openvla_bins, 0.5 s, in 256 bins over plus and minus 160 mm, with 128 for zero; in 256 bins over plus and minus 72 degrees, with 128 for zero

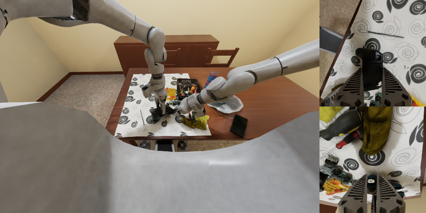R 92 44 650, -47 33 82, -49 68 -55, 31. L 6 19 639, 8 73 68, -49 -57 66, 66. Base. Head 0 51. Camera 560, -1 -64 -77

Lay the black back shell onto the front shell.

128 128 128 128 128 128 93 128 128 128 128 128 128 131 128 128 128 128 128
